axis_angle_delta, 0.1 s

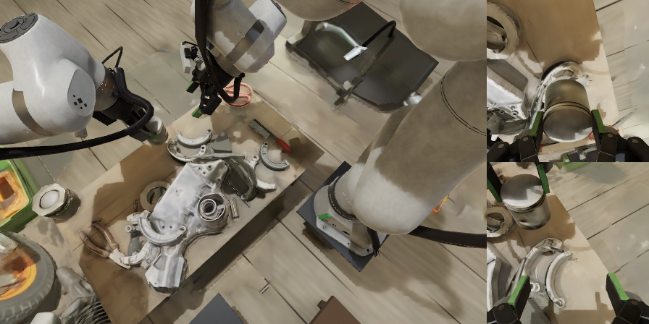R 505 -152 157, 30 63 -71, 88 -47 -4, 91. L 511 -14 179, -8 -21 -97, 94 -34 0, 61. Camera 76 42 767, 28 -27 -92, -69 -72 0

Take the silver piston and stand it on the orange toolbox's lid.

right position: -1.4 7.0 0.2; rotation: 0.25 -0.41 0.88 8.3; gripper: 9.1
left rotation: 0.63 -0.10 -0.77 0.1; gripper: 2.0
